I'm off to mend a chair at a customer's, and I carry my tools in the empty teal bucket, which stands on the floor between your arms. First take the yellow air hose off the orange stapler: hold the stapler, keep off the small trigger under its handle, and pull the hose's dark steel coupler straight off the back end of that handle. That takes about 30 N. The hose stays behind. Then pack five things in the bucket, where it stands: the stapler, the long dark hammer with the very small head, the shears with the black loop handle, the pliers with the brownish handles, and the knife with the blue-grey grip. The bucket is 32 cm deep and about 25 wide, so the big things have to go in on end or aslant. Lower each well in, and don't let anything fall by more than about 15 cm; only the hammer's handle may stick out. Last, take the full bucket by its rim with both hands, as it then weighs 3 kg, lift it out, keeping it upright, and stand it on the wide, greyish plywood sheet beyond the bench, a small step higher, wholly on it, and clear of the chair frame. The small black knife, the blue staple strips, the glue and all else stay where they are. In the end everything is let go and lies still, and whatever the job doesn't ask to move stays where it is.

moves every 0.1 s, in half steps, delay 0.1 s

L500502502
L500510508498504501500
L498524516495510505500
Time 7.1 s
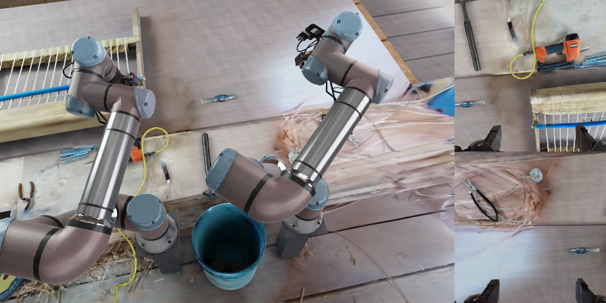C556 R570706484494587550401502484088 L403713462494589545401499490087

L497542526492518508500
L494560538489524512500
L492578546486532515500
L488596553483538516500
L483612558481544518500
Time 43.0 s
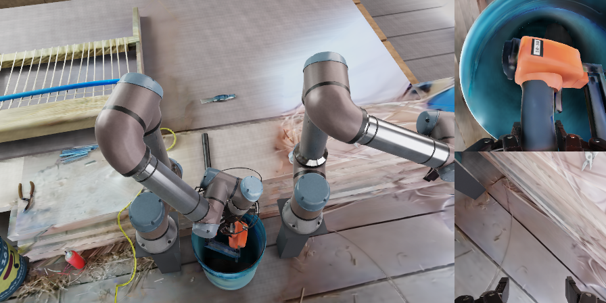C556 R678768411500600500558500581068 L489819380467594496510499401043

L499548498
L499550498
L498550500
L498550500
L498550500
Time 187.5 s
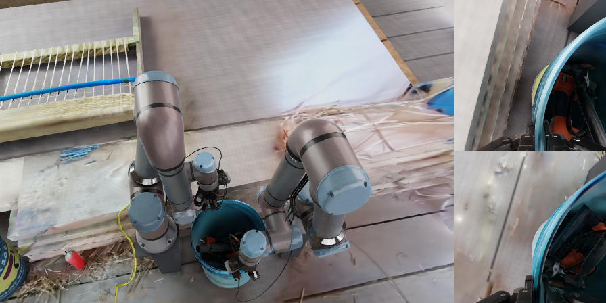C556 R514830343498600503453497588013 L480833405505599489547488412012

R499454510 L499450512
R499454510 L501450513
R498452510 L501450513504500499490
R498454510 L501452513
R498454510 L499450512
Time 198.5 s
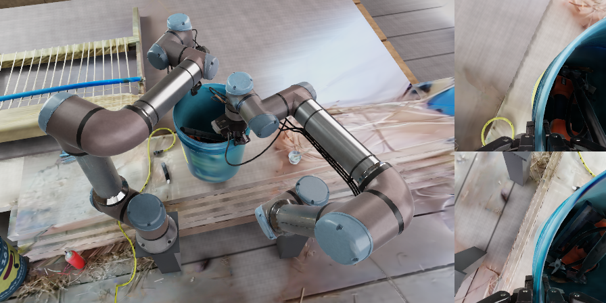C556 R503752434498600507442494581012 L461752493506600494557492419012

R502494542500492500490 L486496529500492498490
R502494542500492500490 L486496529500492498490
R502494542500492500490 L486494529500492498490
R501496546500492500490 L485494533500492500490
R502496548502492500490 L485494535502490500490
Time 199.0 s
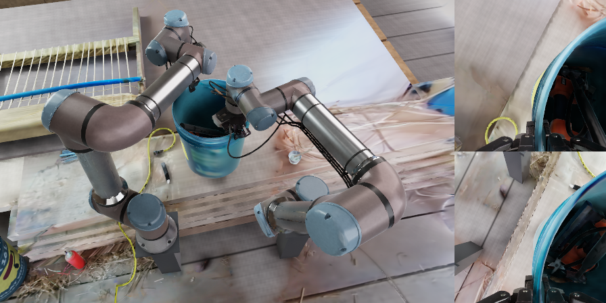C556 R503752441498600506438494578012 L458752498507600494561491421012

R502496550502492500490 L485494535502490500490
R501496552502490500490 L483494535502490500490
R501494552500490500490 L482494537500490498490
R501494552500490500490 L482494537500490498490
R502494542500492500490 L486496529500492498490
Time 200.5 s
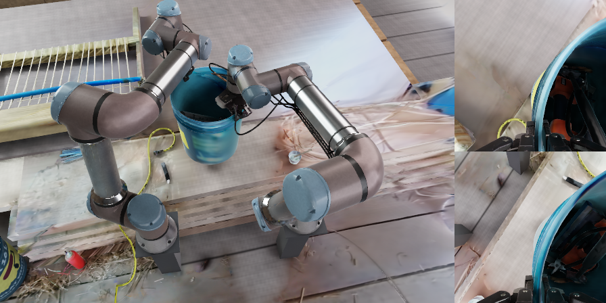C556 R503751461497600506428494570012 L451752511508600495571491430012

R501496544502492500490 L487496528500492500490
R501496546502492500490 L486494529500492500490
R500496549502492500490 L486494531500490500490
R499494551502492500490 L485494533502490500490
R499494551500492500490 L485494533502490499490
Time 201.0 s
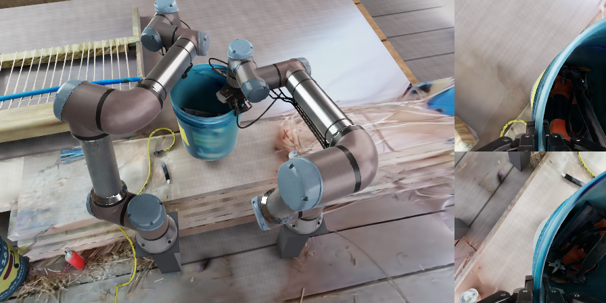C556 R503751468497600506426494566012 L449752516508600495574491433012

R501494552500492500490 L485494535502490499490
R501494552500490500490 L485496535500490498490
R501494544502492500490 L489496528500492498490
R499496543502492500490 L489496528500492500490
R499496543502492500490 L487496528500492500490
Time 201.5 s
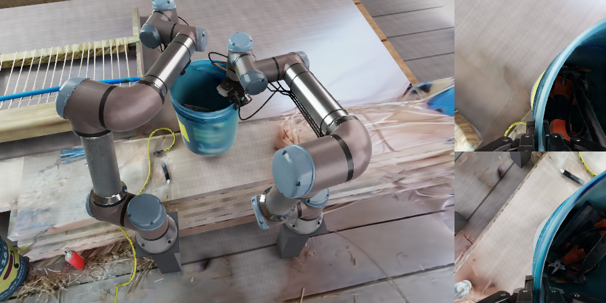C556 R503751475497600505422494563012 L447752521508600495577491437012

R501496546500492500490 L486494529500492500490
R500496549500492500490 L486494531502492500490
R500494549500492500490 L486494531502492499490
R499494551500492500490 L486494531502490499490
R499494551502492500490 L486496531500490498490
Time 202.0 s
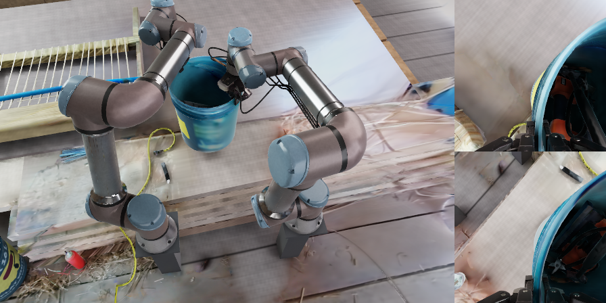C556 R502751482497600505420495559012 L445752525508600496580491440012

R501494552502492500490 L487496534500490498490
R502496542502492500490 L489496526500492498490
R501496544502492500490 L489494526500492500490
R499496543500492500490 L489494526500492500490
R501496546500492500490 L489494528500492500490
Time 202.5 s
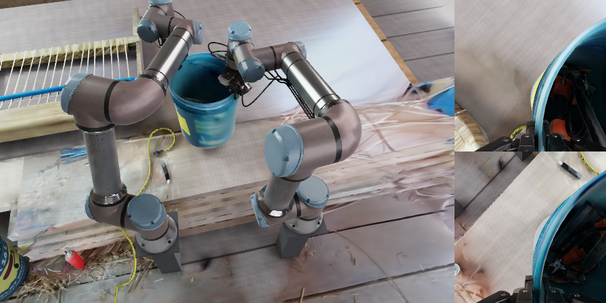C556 R502751488497600505418495556012 L443752529509600496582490443012

R500496549500492500490 L486494529502492500490
R500496549500492502490 L488496532502492499490
R499496551500492502490 L488496532502490499490
R499494551501492502490 L488496532500490498490
R499494551502490500490 L488496532500490498490
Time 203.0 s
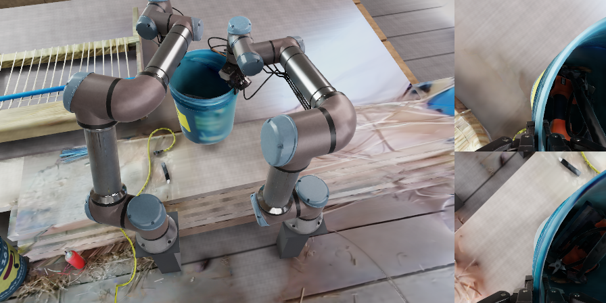C556 R502751496496600504415495553012 L441753533509600496584491447012

R500494541502492500490 L489494526500492500490
R499494543502492500490 L489494526500492500490
R499494543500492500490 L489494526500492500490
R498496547500492500490 L489494528500492500490
R498496549500492500490 L488494530502492499490
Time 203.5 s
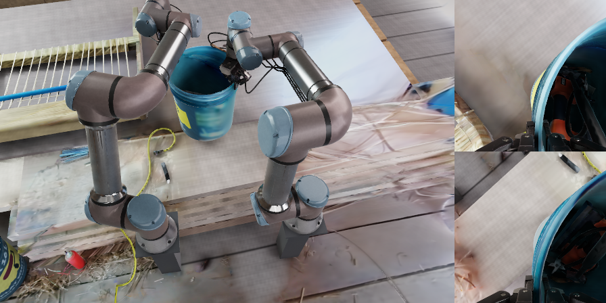C556 R502751501496600504413495549012 L439753537509600496586490451012

R500496549500492500490 L488496530502492499490
R499496551502492500490 L488496530502492499490
R499496551502492500490 L488496530500490498490
R499494551502492500490 L488494532500490498490
R500494541502492500490 L490494524500492500490
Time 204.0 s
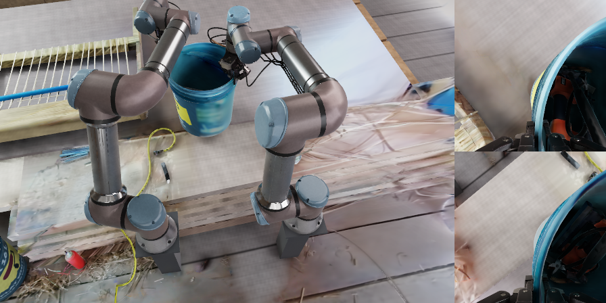C556 R501751509496600504411495545012 L437753541509600497588490454012

R500494541500492500490 L492494525500492500490
R500496541500492500490 L492494525500492500490
R499496545500492500490 L489494526500492500490
R498496549500492500490 L488494530502492499490
R497496551500492500490 L488494530502492499490
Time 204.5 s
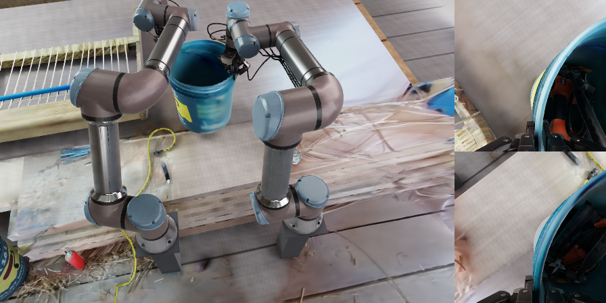C556 R501751515496600504409495542012 L436753545509600497590490458012

R497496551500492500490 L488494530502490499490
R499494551500492500490 L490494530500490498490
R499494551500492500490 L490494530500490498490
R500494541502492500490 L492494525500492500490
R500496541502492500490 L492494525500492500490
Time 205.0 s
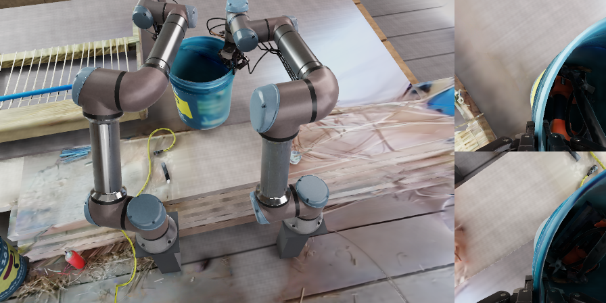C556 R500751522496600503408495538012 L434753549510600497592490462012

R500496541502492500490 L492494525500492500490
R499496545500492500490 L491496527500492500490
R498494547500492502490 L491496529502492499490
R498494549500492502490 L488494530502492499490
R497494551500492502490 L488494530502492499490
